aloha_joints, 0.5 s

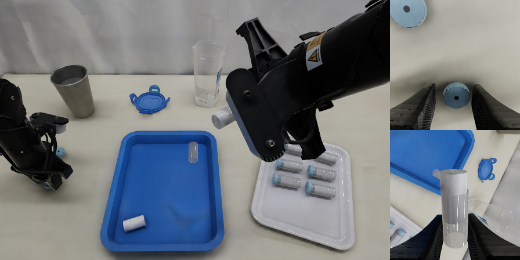R joints 37 76 -64 -3 45 -88, 287 -84 268, 49 37 -79, 64 46 62, 22. L joints 1 114 -59 -3 41 22, 325 297 20, -2 1 -100, -33 -94 0, 36. Camera 19 -16 506, 68 0 -73, 1 -100 1
[0.012, 1.985, -1.038, -0.046, 0.718, 0.377, 0.36, 0.642, 1.320, -1.114, -0.047, 0.778, -1.529, 0.22]

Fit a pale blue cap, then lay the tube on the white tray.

[0.012, 1.985, -1.037, -0.046, 0.718, 0.382, 0.00, 0.642, 1.320, -1.114, -0.046, 0.778, -1.529, 0.00]
